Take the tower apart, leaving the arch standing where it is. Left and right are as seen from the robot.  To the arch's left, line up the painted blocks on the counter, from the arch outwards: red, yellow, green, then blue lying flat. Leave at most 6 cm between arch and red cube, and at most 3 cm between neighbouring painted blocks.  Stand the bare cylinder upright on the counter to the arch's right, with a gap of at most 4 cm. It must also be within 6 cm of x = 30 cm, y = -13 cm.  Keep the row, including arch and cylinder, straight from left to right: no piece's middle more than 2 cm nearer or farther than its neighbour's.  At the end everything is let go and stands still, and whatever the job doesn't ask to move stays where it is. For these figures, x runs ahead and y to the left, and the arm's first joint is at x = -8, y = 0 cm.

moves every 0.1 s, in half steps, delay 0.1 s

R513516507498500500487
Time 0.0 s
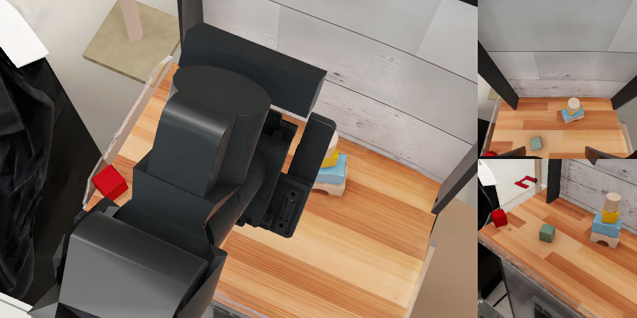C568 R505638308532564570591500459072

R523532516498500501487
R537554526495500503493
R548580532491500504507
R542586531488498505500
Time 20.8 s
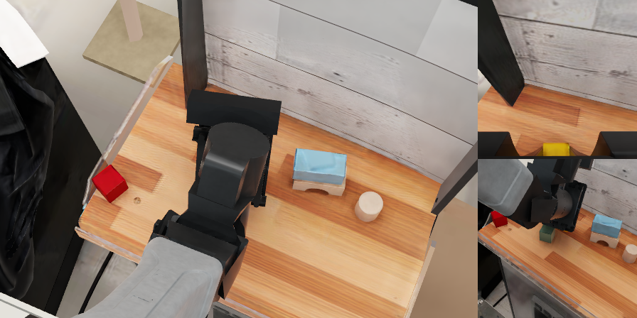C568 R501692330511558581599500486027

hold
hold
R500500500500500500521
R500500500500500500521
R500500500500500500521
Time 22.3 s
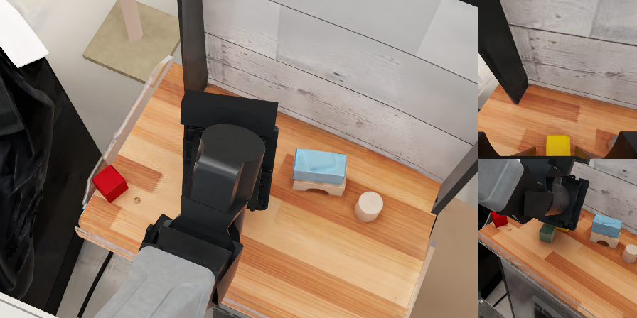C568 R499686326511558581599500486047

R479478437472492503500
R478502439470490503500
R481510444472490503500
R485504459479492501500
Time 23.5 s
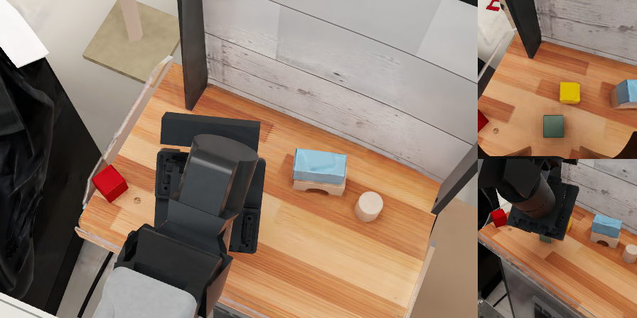C568 R493686309504578563600502491058

R502478507503496497500
R504478509505496495500
R504478509505496495500
R506478510507496496500
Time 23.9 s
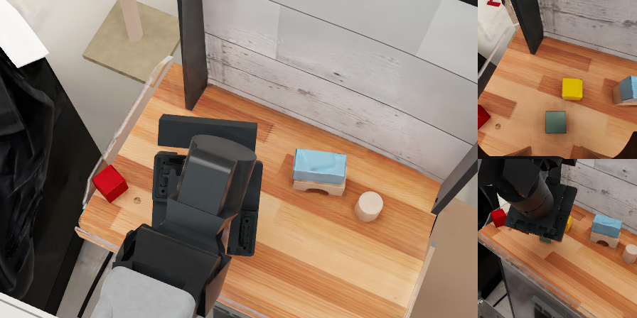C568 R493686308503579562600502492058

R504480509505496495500
R502486507
R501494504
hold
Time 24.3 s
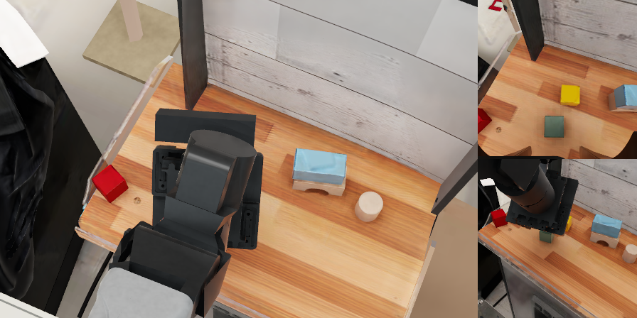C568 R494683310504577564600500493058

R499504498
R499504498
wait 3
R498512508500502502500
R498522516
R500532525
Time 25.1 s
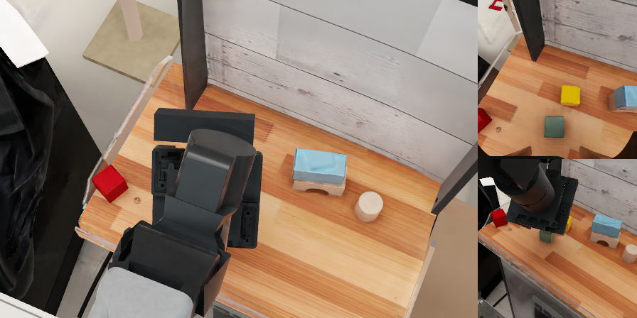C568 R493683310504577564600500494058

R503536530502506500500
R506526526504506501500
R506520526504506499500
R509520523504506499500
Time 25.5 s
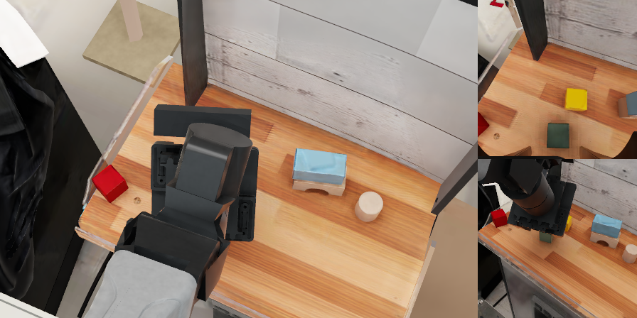C568 R493687313503578563600501495058

R507524520502506500500
R508520518502506500500
R506518518502506500500
R505518520502506500500
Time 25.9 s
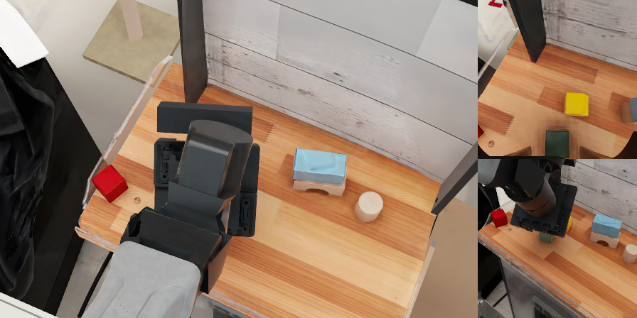C568 R493690314503578563600501495058

R507518522504506501500
R507514520504506499500
R508508516504506499500
R507504514504506499500
